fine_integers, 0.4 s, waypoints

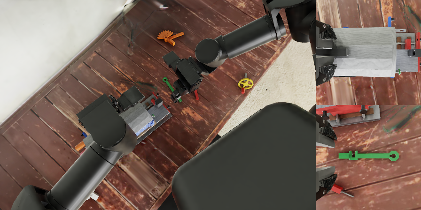R 290 -243 65, 0 1 -100, -26 -97 0, 38. L 375 55 198, 0 0 -100, -99 17 0, 14. Camera 180 48 953, 18 -20 -96, -75 -66 0
29030,-24272,6507,-31105,4083,82,3751,37526,5476,19776,20289,-23972,16,1407

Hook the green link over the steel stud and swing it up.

29112,-24010,6116,-31095,4116,82,3828,37604,6165,19677,20262,-23994,25,0
